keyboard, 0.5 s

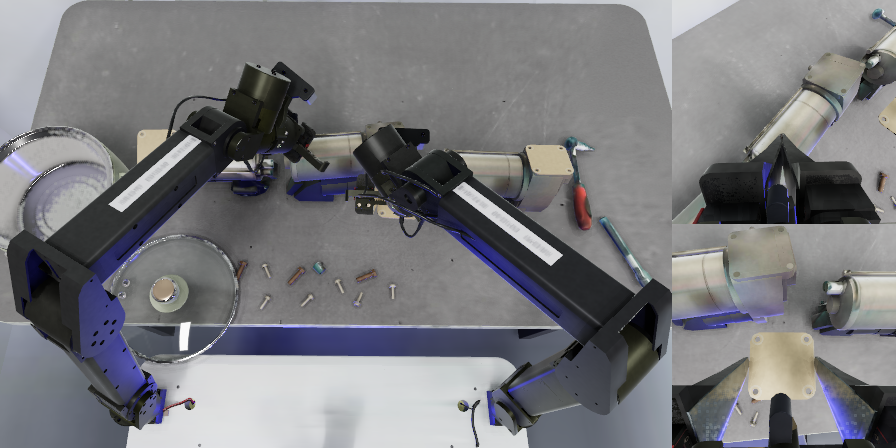R 106 707 312, 6 92 38, 100 -3 -7, 70. L -45 685 415, 44 78 45, 72 0 -70, 0. Camera 861, 0 94 35, 100 0 0

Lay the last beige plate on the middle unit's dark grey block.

R> a4 r27 w23 k3 q6 x15 L> a2 f20 s2
